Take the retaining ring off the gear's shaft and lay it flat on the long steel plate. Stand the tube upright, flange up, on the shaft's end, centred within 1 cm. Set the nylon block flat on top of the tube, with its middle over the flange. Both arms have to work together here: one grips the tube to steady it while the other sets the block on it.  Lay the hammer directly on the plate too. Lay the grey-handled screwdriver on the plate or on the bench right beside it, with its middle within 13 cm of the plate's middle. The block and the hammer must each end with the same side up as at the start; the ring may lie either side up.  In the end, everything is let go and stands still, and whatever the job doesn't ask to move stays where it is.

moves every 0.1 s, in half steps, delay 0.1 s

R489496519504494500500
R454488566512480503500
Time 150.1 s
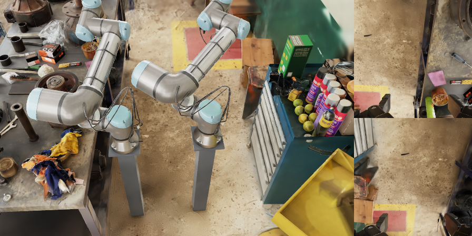C548 R550727601494588547400499490088 L412728589497589546400501490088

R395476627524460505500
R324468677536442510500
R340472652532450508500
R291474655533442512500
R270478634531442514500
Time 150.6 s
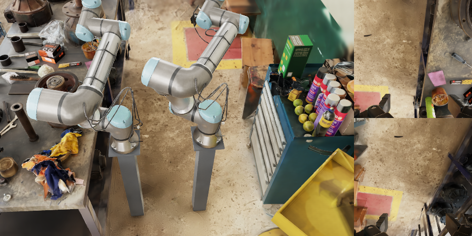C548 R535724619482582555404498471088 L412728589497589546400501490088

R312484600523454513500
R336488573519462511500
R391492544512474509500
R435494525508484504500
R463496512504492502500
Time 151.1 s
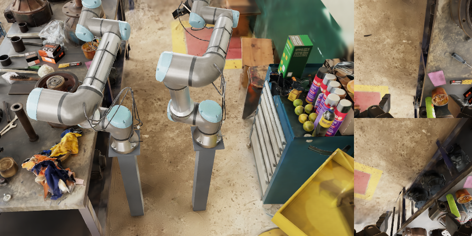C548 R510722633465574558413498451088 L412728589497589546400501490088

R482496507
R492498504
R496498502
hold
hold
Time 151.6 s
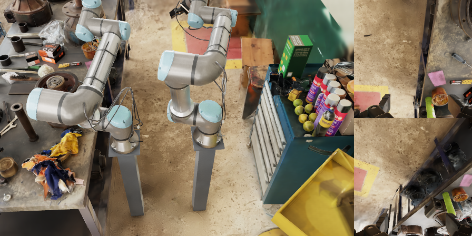C548 R506722634462573558415498448088 L412728589497589546400501490088

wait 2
L498500500500498500500
L490502497498492498500
L480506495496482494500
L464510492495468490500
L451514489493454486500
L437518485493440480500
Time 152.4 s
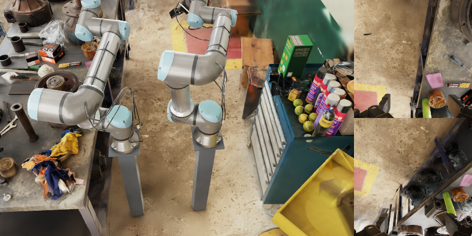C548 R506722635463573558415498448088 L410729588495590544401503483088

L423524478491426477500
L411528471489414473500
L402530465490404471500
L394532456490394469500
L387534448490386467500
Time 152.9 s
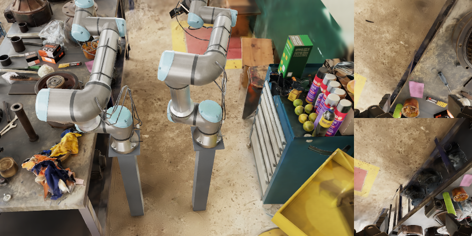C548 R506722634463573558415498448088 L398732585491592537416513447088

L383536440490378467500
L380538431490372465500
L380540423490368467500
L380540415492364468500
L385540408492362470500
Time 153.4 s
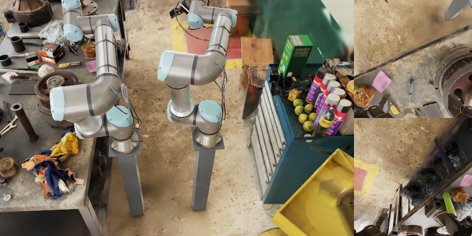C548 R506722634463573558415498448088 L381738576487596524468519407088

L389540402492362470500
L395538398494362472500
L402538395493364474500
L410536393493368476500
L417534395493374478500
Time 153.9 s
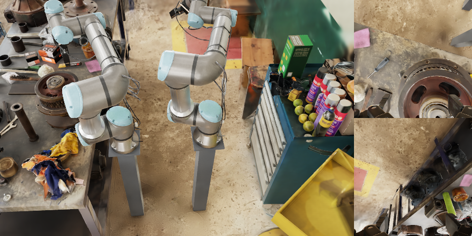C548 R506722634463573558415498448088 L364744561490599511540515409088

L427532398493382480500
L437528402493392482500
L447526411493402484500
L454522419493414486500
L464518432495426490500
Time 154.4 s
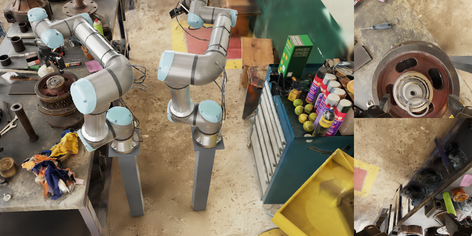C548 R506722634463573558415498448088 L353749546496600503585505448088

L471514444496442492500
L480510461496458494500
L487506475498474496500
L493502486498484498500
L496500494500492498500
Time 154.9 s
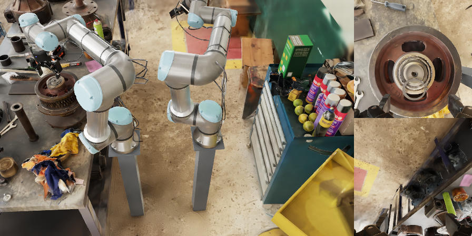C548 R506722634463573558415498448088 L349751538500600500597500474088

hold
hold
hold
hold
hold
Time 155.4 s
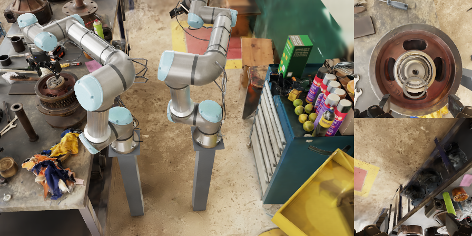C548 R506722634463573558415498448088 L349751537501600500597499477088

hold
L498510502
L498522502500502502500
L496532502500504502500
L496540502
L494544504500506500500
L494544504
L496536502
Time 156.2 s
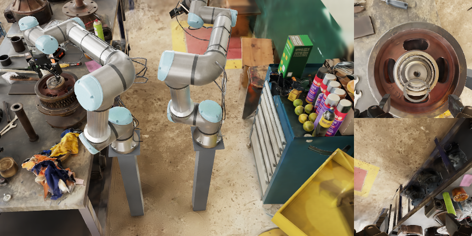C548 R506722634463573558415498448088 L348755538500600500597500476088

L496534502
L498532500
L498530500
L500528500
L500526500
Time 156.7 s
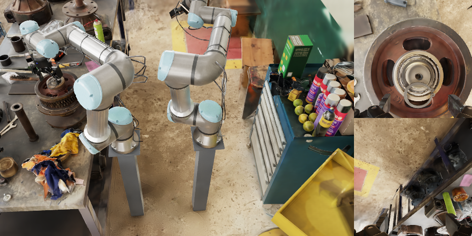C548 R506722634463573558415498448088 L348760538500600500597500475088

L500520500
L500514500
L500510500498502500460
L500506500498502500460
L500504500500502500460
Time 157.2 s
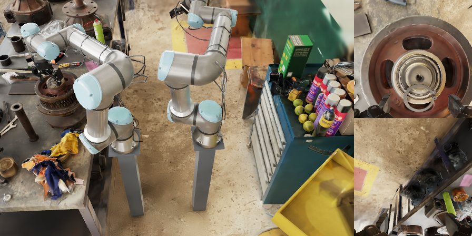C548 R506722634463573558415498448088 L348763538500600500597500474088

hold
L500500500500500500460
L500498500500500500460
L502498498500498500460
L502492498498498500460
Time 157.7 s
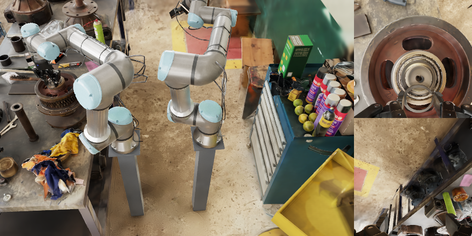C548 R506722634463573558415498448088 L348763538500600500596500474049

L502490498500498500460
L502486498
L500476500
L500466500
L500462500
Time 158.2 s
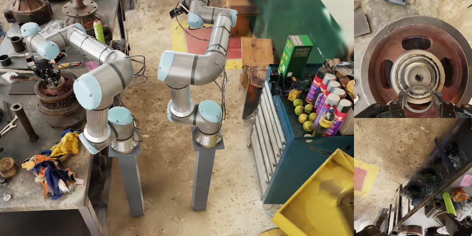C548 R506722634463573558415498448088 L348762538500600500597500474048

L500458500
L500468500
L500476500
L500484500
L500490500
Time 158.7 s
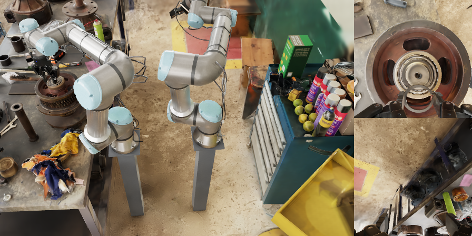C548 R506722634463573558415498448088 L348758538500600500597500474048

L500492500
L500494500
L500496500
L500498500
L500500500
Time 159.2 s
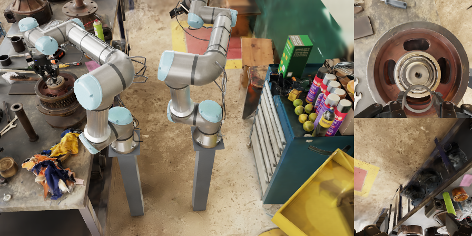C548 R506722634463573558415498448088 L348756538500600500597500474048

L500502500
hold
L496502504498502500490
L479500519498508500490
L452498541498516500490
L418498570500526500490
L383504598500536500490
L347514622500544500490
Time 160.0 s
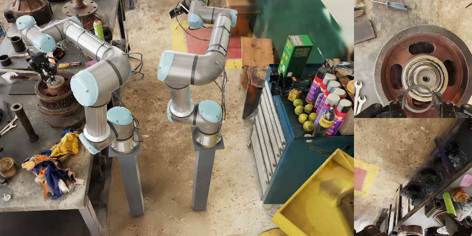C548 R506722634463573558415498448088 L343756543500600500595500469048

L318532644500552500490
L293556661500558500490
L335552627500548500490
L323578633500550500490
L310604636500554500490
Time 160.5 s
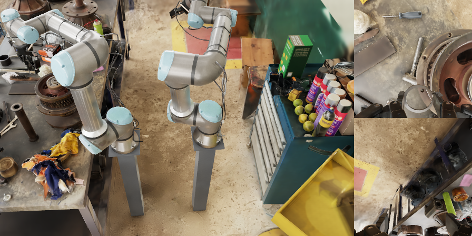C548 R506722634463573558415498448088 L317760563500600500584500446048

L348590608500544500490
L332618615500550500490
L321646617500552500490
L359622593500542500490
L349648594500546500490
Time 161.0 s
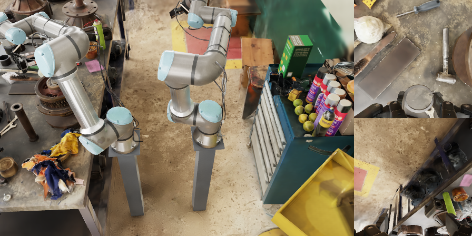C548 R506722634463573558415498448088 L292776581500600500568500426048

L349668588500548500490
L347690586500552500490
L380656566500540500490
L391658556500538500490
L407648545500534500490
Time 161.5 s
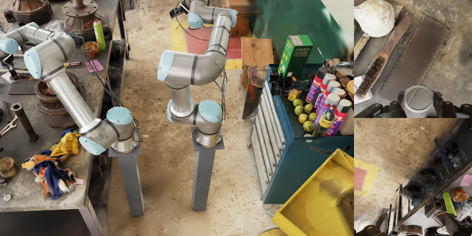C548 R506722634463573558415498448088 L270799594500600500548500412048

L420636538500532500490
L438610529500524500490
L459576518500518500490
L475548511500510500490
L488526505
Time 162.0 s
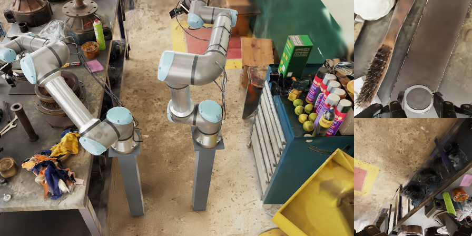C548 R506722634463573558415498448088 L259817599500600500535500406048

L494516502
L498508502
L498506500
L500504500
hold
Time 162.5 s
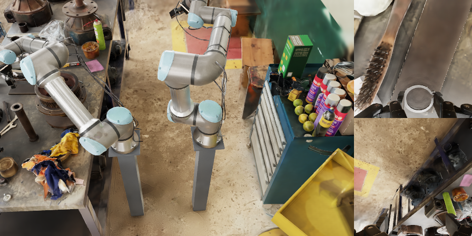C548 R506722634463573558415498448088 L258819600500600500533500406048

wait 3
L502508502
L504518502
L504526502
L504534502
L504532504
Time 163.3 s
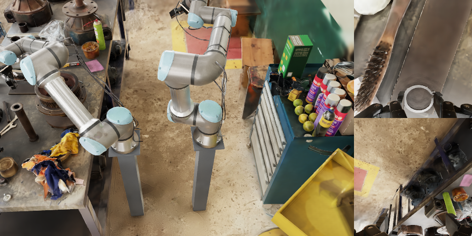C548 R506722634463573558415498448088 L258821600500600500533500406048

L504528502
L502520502
L502512502
L502508502500500500518
L502506502500500500518
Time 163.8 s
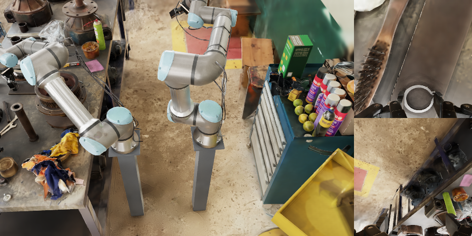C548 R506722634463573558415498448088 L258825600500600500533500406048

L502504502500500500518
L502502502500500500518
L500490500500500500517
L500480500
L500468500
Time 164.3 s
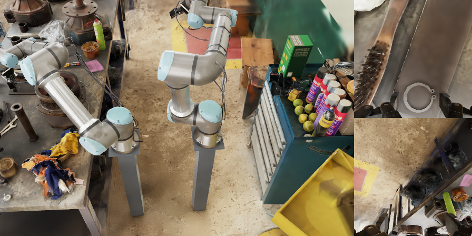C548 R506722634463573558415498448088 L258825600500600500533500406066

L500458500
L498450502
L498446500
L498448500
L498452500
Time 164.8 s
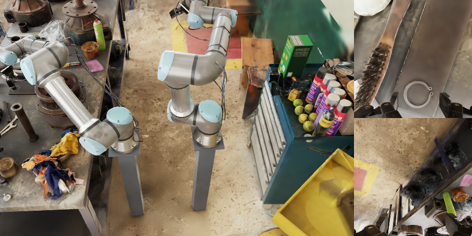C548 R506722634463573558415498448088 L259821600501600500533500406066

L498462500
L498472500
L498480500
L498486500
L498488500
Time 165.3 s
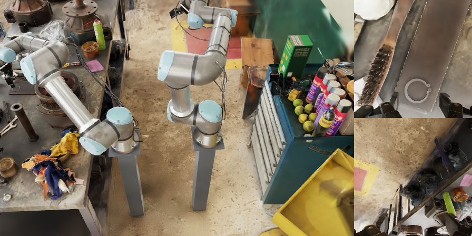C548 R506722634463573558415498448088 L259817600500600500533500406066

L498494500
hold
hold
hold
hold
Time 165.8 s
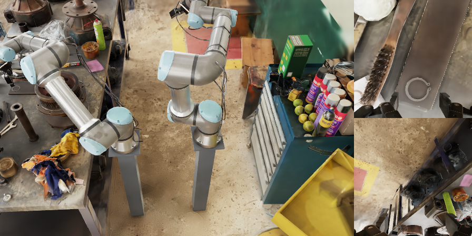C548 R506722634463573558415498448088 L258815600500600500533500406066

L502502500
L504502498498494500500
L512502495498486498500
L519502489496478498500
L529500484494468496500
L537500480492458496500
L543500474490450495500
L552500471490442495500
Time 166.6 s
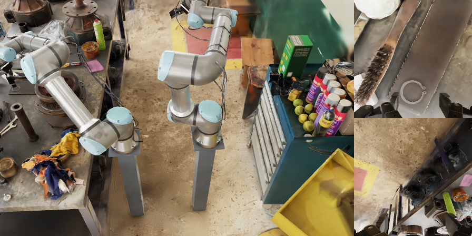C548 R506722634463573558415498448088 L261815598501600499543498410066

L558500465488436495500
L564498461486428497500
L568498458484424497500
L573498454484418499500
L577498450482416499500
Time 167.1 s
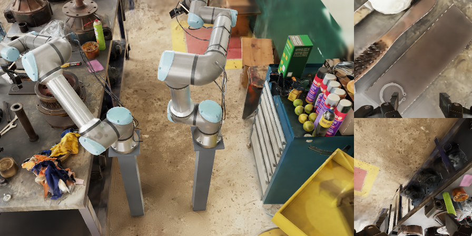C548 R506722634463573558415498448088 L270815593505600493573492432066

L581500446480414501500
L583500444480412501500
L583500442478412503500
L583500440478412505500
L583500440478412505500
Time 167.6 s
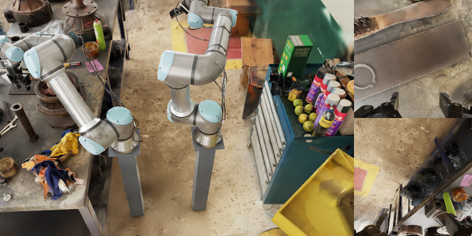C548 R506722634463573558415498448088 L281815585509599487595487472066

L581500440478416507500
L579500440478418507500
L577500442477422509500
L573500444477428509500
L567500448479434509500
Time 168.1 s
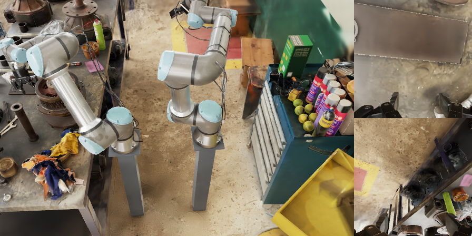C548 R506722634463573558415498448088 L293815576513597480598490516066

L561500453479440509500
L554500459482448507500
L546500464486456507500
L538500470488466505500
L527500479492476504500
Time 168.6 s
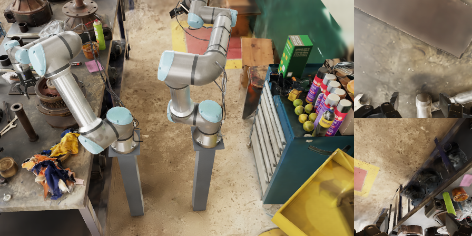C548 R506722634463573558415498448088 L302815569516596475589497546066

L517500487494484504500
L510500493496490502500
L506500496
L504500498
hold
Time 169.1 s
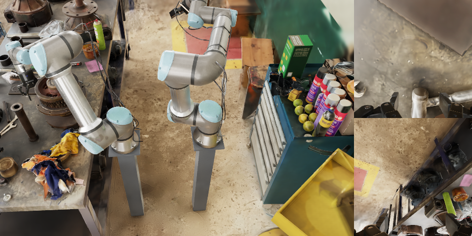C548 R506722634463573558415498448088 L304815567517595474585500553066

hold
hold
hold
hold
hold
L504510498500502500482
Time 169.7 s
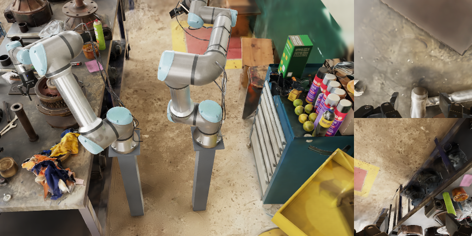C548 R506722634463573558415498448088 L305815567517595474584500554066

L506518496500502500482
L510528495500504500482
L512534495
L512538493500502500493
L512542493
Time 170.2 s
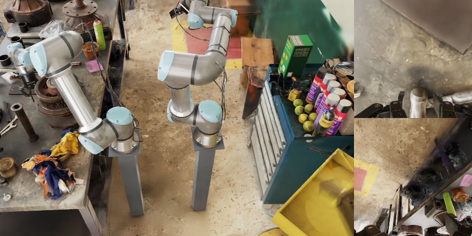C548 R506722634463573558415498448088 L306817566516595473585500553048

L513544491
L511544489
L511542487
L509540484
L509532484
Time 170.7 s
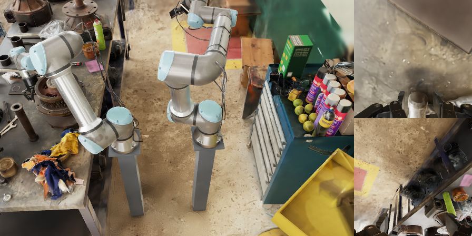C548 R506722634463573558415498448088 L308823565516595473585500553048

L509524484
L507516488
L504512492
L502506494500502500460
L500504496500502500460
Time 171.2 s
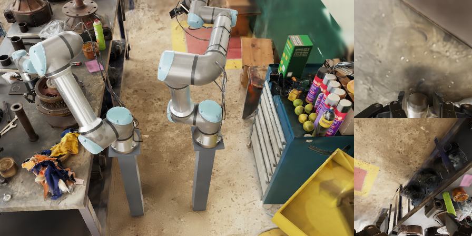C548 R506722634463573558415498448088 L309826563516595473585500552048

L500500496500500500460
L500496498
L498492498502500500463
L500490498502500500466
L500486500502500500466
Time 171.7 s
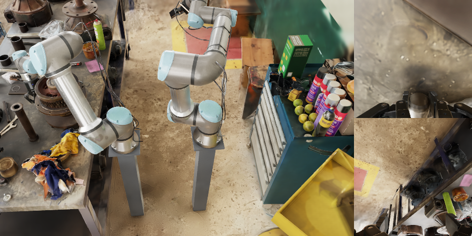C548 R506722634463573558415498448088 L309826563516595473585500552035

L500486500500500500466
L498478502
L498468504
L493460510
L491456514
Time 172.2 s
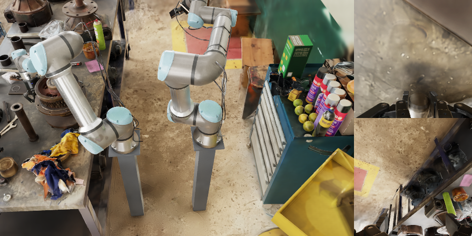C548 R506722634463573558415498448088 L309824563516595473585500552035

L491464514
L491466514
L491468516
L491476512
L493482510
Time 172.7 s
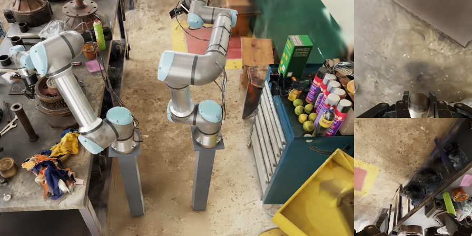C548 R506722634463573558415498448088 L308819564516595473585500552035

L496488506
L498492504
L498494504
L498496504
hold
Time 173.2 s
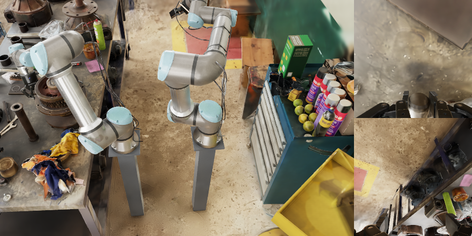C548 R506722634463573558415498448088 L307817565516595473585500552035

hold
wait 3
L494502506500502500490
L475500525502510500490
L447498553502522500490
L417498586502536500490
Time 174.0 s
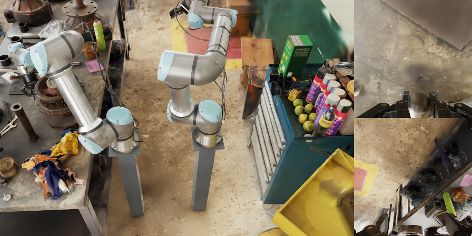C548 R506722634463573558415498448088 L306816567516595474586500551035

L392496614502550500490
L372498637500560500490
L366500651500566500490
L365504657498570500490
L376508652498568500490
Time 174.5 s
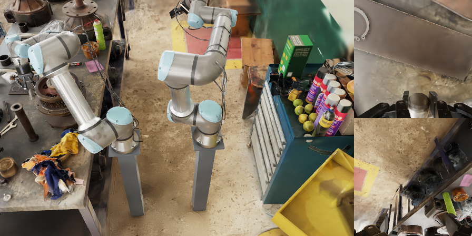C548 R506722634463573558415498448088 L290816584508596472596500528035

L391510636498564500490
L412512613498554500490
L435510585498542500490
L459508554498528500490
L476506531498516500490
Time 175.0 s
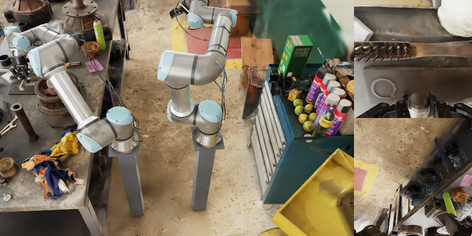C548 R506722634463573558415498448088 L275816603499595470600500497035

L489506515498508500490
L496506506
L498504502
L498504500
hold
